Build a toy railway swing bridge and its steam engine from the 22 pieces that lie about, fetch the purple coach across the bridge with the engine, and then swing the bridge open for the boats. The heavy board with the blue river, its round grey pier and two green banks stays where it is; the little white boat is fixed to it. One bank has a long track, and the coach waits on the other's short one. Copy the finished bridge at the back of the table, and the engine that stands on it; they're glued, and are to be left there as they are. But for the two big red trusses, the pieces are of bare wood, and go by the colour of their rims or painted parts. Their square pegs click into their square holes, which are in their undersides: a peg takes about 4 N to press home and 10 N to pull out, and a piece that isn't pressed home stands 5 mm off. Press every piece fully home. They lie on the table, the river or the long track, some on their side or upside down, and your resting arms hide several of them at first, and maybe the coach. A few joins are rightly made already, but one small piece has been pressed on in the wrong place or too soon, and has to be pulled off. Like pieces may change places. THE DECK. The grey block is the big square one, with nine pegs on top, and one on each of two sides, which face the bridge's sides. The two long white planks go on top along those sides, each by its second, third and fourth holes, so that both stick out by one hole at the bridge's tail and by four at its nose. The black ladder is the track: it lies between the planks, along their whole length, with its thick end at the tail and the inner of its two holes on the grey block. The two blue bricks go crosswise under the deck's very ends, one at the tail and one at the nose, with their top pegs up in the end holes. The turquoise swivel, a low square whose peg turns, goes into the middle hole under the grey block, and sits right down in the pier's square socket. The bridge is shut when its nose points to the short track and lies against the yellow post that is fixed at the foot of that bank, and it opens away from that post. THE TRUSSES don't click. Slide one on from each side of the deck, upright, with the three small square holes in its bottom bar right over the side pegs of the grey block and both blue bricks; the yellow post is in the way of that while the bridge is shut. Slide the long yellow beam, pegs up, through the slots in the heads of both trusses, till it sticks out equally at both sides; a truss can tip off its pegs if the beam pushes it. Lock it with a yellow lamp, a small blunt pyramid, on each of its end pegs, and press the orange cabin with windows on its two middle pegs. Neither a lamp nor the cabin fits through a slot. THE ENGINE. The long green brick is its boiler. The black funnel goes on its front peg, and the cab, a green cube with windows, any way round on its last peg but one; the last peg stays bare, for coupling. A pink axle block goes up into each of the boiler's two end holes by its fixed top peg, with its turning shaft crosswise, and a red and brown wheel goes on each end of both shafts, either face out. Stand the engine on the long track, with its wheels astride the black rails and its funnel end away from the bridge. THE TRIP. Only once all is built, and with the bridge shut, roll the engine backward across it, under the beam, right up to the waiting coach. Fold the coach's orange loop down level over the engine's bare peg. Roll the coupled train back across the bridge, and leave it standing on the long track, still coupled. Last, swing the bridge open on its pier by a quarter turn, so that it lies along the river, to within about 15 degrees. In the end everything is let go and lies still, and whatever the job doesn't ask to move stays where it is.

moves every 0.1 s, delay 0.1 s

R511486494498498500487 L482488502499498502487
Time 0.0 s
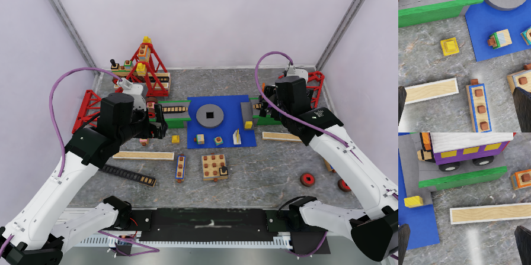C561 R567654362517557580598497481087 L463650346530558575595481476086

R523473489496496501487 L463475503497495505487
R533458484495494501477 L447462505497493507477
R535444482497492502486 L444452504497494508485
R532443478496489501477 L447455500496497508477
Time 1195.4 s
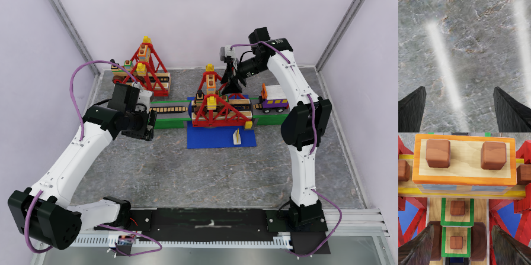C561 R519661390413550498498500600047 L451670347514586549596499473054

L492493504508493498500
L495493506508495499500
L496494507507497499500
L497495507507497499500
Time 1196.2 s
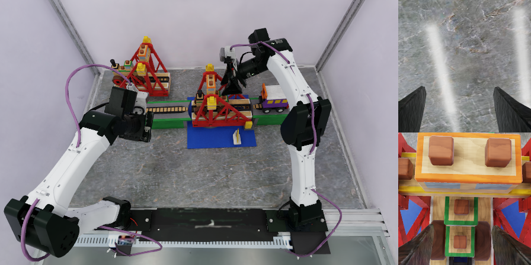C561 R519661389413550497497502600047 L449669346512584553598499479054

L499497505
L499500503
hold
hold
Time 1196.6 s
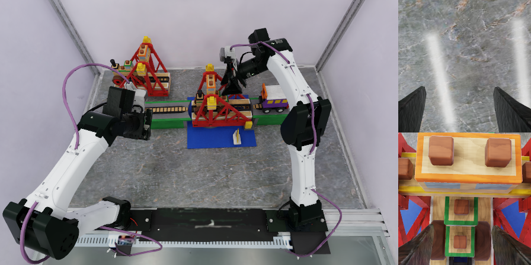C561 R519661389413550497497502600047 L449668348512582556598499480054

hold
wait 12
R495507500
R491512500501501501500
R489517498
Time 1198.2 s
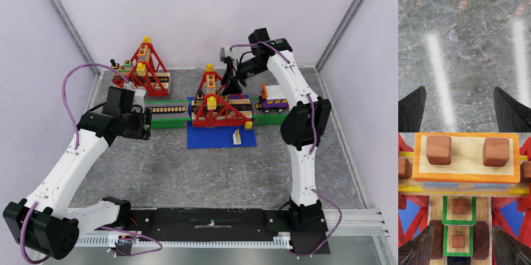C561 R519662390414550498498501600047 L448668348512582556598499480054

R490511496
R490497497503501501500
R491488498504501502500
R492490496503501501500
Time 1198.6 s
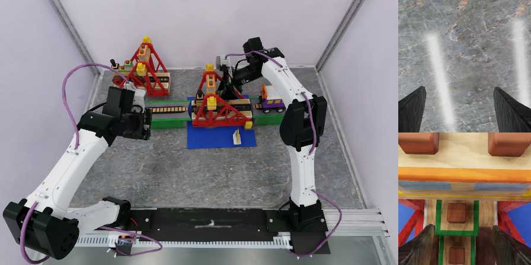C561 R517671390414551497497502600047 L448668348512582556598499480054

R493493495
R493495494
R494496494
R495494494
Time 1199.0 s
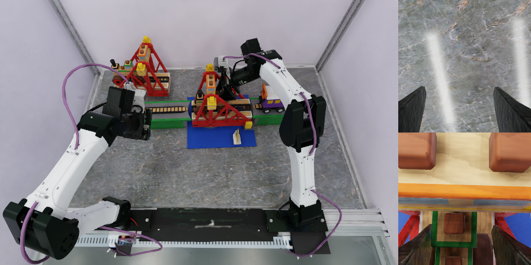C561 R515672390414551497497501600047 L448668348512582556598499480054

R496491494
R497489494
R498488494
R498488493
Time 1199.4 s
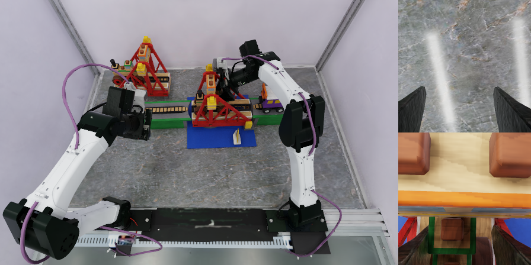C561 R514673391414551498498500600047 L448668348512582556598500480054

R499488493
R499488492
R499489493
R499492496
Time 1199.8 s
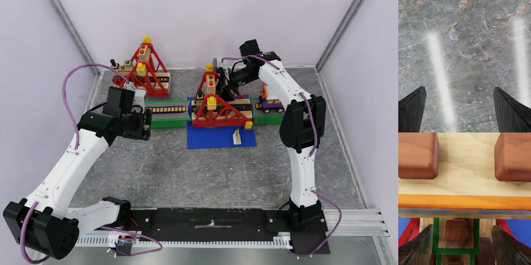C561 R514672389414551498498501600047 L448668348512582556598500480054

R499497499
R500503500
R500505500
R500504500
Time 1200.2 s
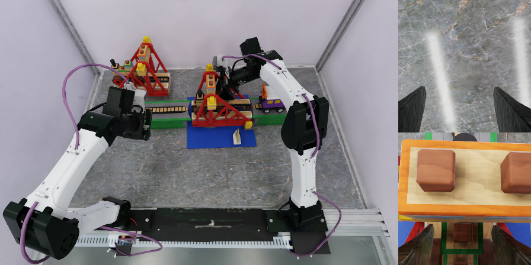C561 R514669389414550499498500600047 L448668348512582556598500480054

R500504500
R500504500
R500504500
R500504500
R500503501
R500503501
R500503501
R500503501
R500503501
R500502501
R500502501
R500502501
R500502501
R500502500499500500470
R500501500500500500470
R500500500500500501478
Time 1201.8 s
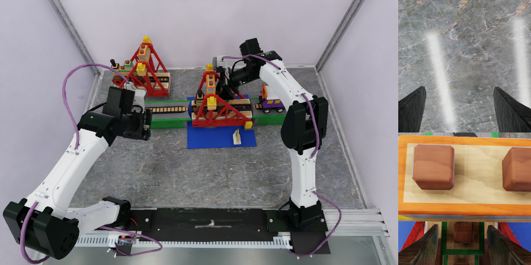C561 R514670389414550498498500600035 L448668348512582556598500480054

R500499500500500501487
R500499500500500501487
R500499500500500501487
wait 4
R507500501
R514501501
R519501500499500501490
R525502500
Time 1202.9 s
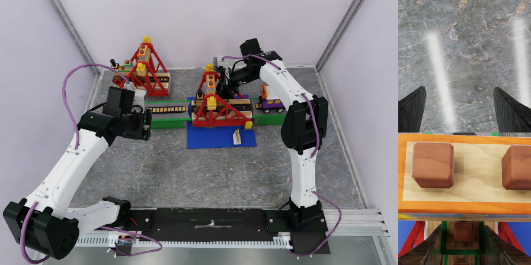C561 R514670389413550498498501600031 L448668348512582556598500480054

R530502500498499500490
R531503499
R526503498
R521503497
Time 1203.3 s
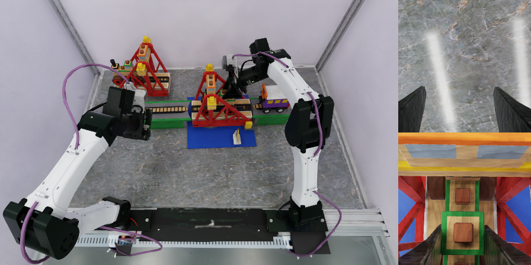C561 R522670390412548498499502600031 L448668348512582556598500480054

R517503497
R515503497
R514503498
R513502498
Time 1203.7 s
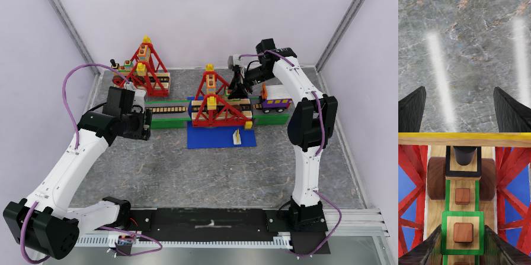C561 R527670389413549498499501600031 L448668348512582556598500480054

R513502498
R513502498
R511502498
R508502498
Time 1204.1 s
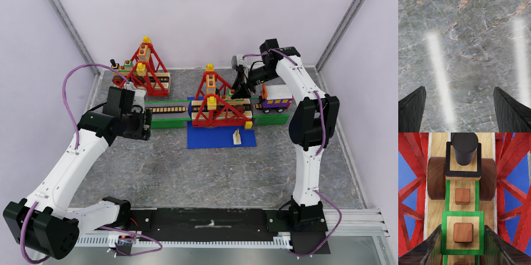C561 R530670389413549498498501600031 L448668348512582556598500480054

R505502498
R503502498
R503502498
R503502498
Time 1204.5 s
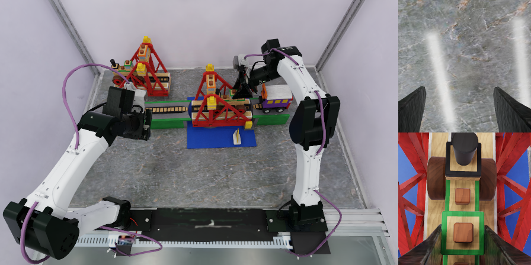C561 R531670389413549497498501600031 L448668348512582556598500480054

R503502498
R502502499
R501502499
R499502498
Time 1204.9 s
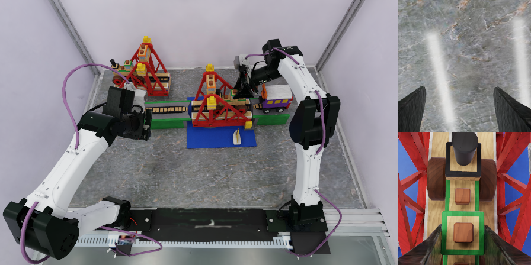C561 R532670389413549497497501600031 L448668348512582556598500480054

R499502498
R499502498
R499502498
R499502498
R499502498
R500502499
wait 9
R500500499500500500508
R499498500
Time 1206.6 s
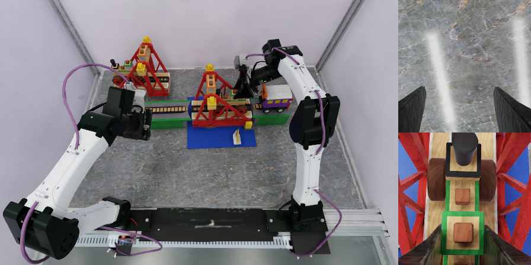C561 R531670389412548497497501600031 L448668348512582556598500480054

R499498500501500500525
R500498501501500500524
R501497502502500500519
R501494504503500500500
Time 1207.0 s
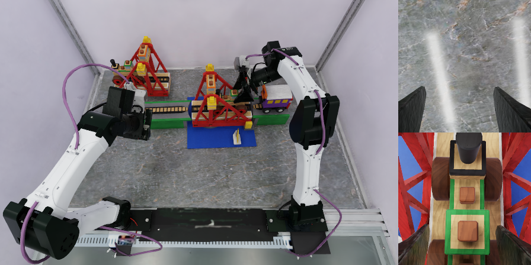C561 R531672388412548496497504600055 L448668348512582556598500480054

R500492504504500500500
R500492504504500500500
R500492505505500500500
R500492505504500501500
R499492505504500501500
R507480504504500501500
R514470504504500501500
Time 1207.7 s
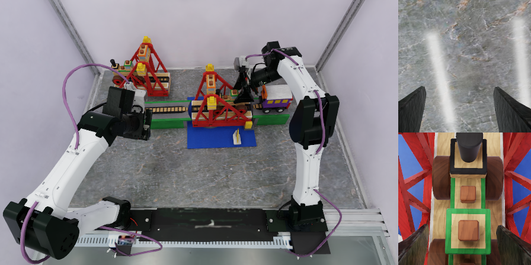C561 R532671388413548496497504600055 L448668348512582556598500480054

R523464487501501498500
R530469468495502496500
R528481451490502493500
R522477444491503492500
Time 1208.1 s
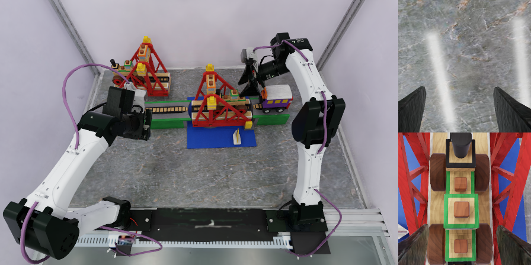C561 R537663388413550499500503600055 L448668348512582556598500480054

R517474446495502492500
R512476455494505489500
R509483464490509486500
R506492473486513483500
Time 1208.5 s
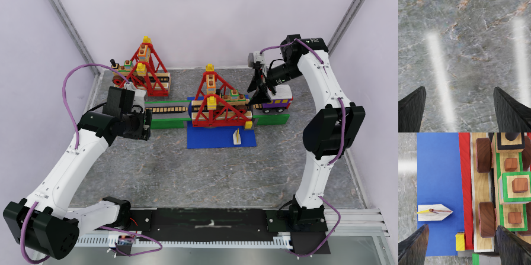C561 R543656374418557499504508600055 L448668348512582556598500480054

R503497477484515481500
R501498482484517481500
R502495487486519481500
R502492493490522482493
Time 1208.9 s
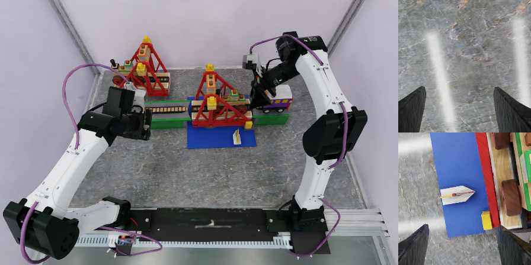C561 R543656370428570499519520596055 L448668348512582556598500480054

R501492497491523482493
R500494500493524483493
R498492504495525484500
R498496507495526485500
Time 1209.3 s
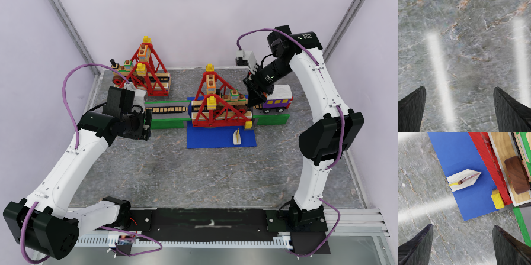C561 R542654369441581505540523588048 L448668348512582556598500480054

R498499510496528485500
R497502513497528486500
R497506514497529487500
R496507516499529488495
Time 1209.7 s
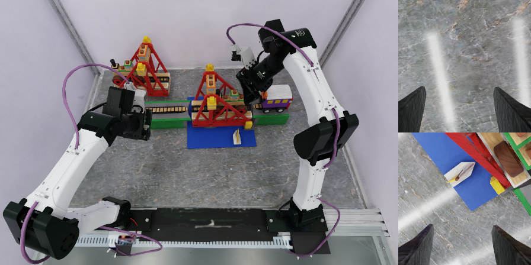C561 R541653371455588515562519576047 L448668348512582556598500480054

R495506518501530489495
R494504521504530491500
R493503523506530492500
R493503524508530493500
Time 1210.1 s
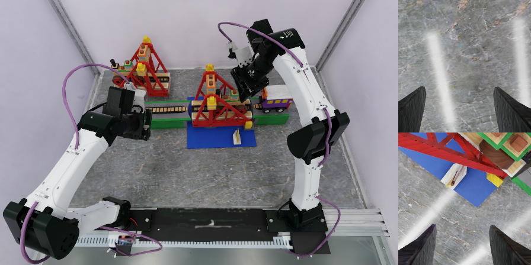C561 R539654373469592523581513557043 L448668348512582556598500480054

R493503525509530494500
R492502527510530495500
R492502528511530496500
R491502530513530497500
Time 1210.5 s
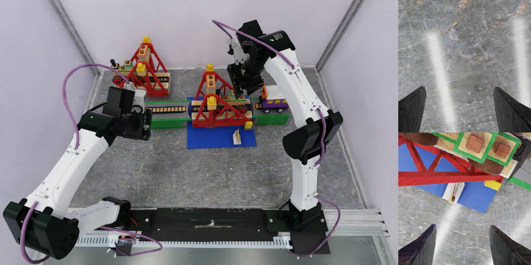C561 R536655377482593533594506535043 L448668348512582556598500480054

R491502530513529498500
R493500525512523499500
R496504523510517499500
R499506520508512499500
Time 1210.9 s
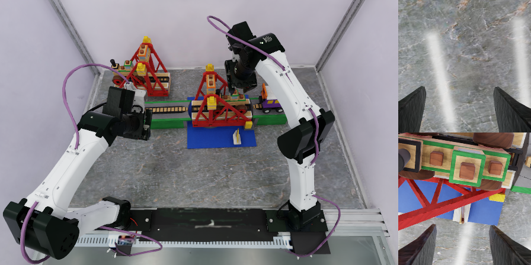C561 R533656383492590543599502513043 L448668348512582556598500480054

R500509518506509499500
R501511515505507498500
R501512514505505498500
R501512514505505498500
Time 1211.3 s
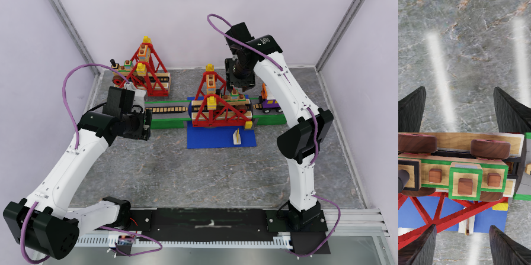C561 R533658385495589546600503506043 L448668348512582556598500480054

R501509514505505498500
R501502513506504499500
R501500511505503498500
R502501509504503498500
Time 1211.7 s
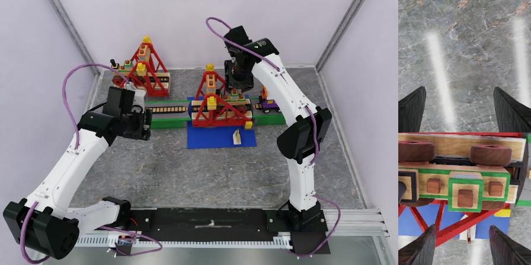C561 R533661387496588547600502504043 L448668348512582556598500480054

R503501507504503498500
R503501507504503498500
R503501507504503498500
R502499506503502498500
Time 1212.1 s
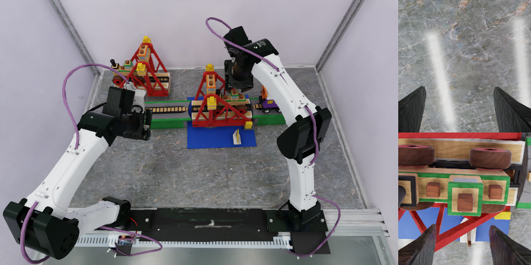C561 R533661388497588547600502503043 L448668348512582556598500480054

R501497504503501499500
R500498502
R499498501
hold
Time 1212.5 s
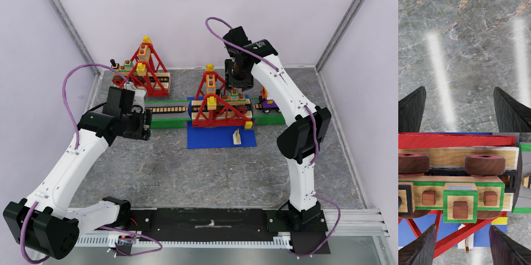C561 R533661389499587550600500502043 L448668348512582556598500480054

R499498498
R499499498
R499499498
R500499498
R500498498
R500498499
R500497499
